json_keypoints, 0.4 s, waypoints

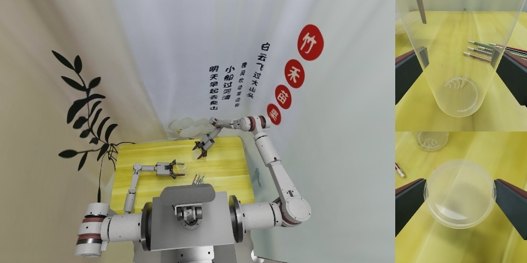R 494 -40 71, -22 55 -81, 92 39 1, 70. L 386 53 69, 2 -94 -34, -100 -2 -1, 70. Camera -81 -24 1352, 51 -3 -86, -8 -100 -1
{"right": {"points": [520.6, -105.9, 167.4, 452.3, -57.7, 70.1, 535.6, -22.5, 71.2]}, "left": {"points": [383.3, 166.1, 109.6, 340.4, 52.5, 68.4, 430.7, 54.0, 69.1]}}

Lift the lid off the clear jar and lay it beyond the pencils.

{"right": {"points": [519.4, -128.7, 123.8, 471.0, -72.7, 26.2, 517.7, -54.8, 26.0]}, "left": {"points": [383.4, 166.1, 109.7, 360.8, 52.8, 68.6, 410.5, 53.7, 69.0]}}
